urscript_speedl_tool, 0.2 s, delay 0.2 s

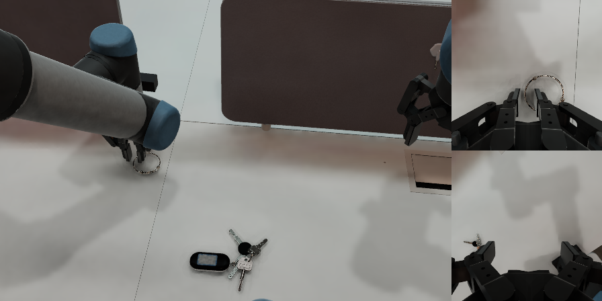R 289 541 490, -1 100 -4, 68 -2 -73, 85. L -192 841 772, 0 100 0, 99 0 -17, 20. Camera 868, 0 73 68, 100 0 0

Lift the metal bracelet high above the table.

speedl(in_tool([0.000, 0.000, 0.000, 0.00, 0.00, 0.00]), a=5) # right
rq_move(0) # right
speedl(in_tool([0.001, -0.001, 0.008, 0.00, 0.00, 0.00]), a=5) # left
rq_move(255) # left
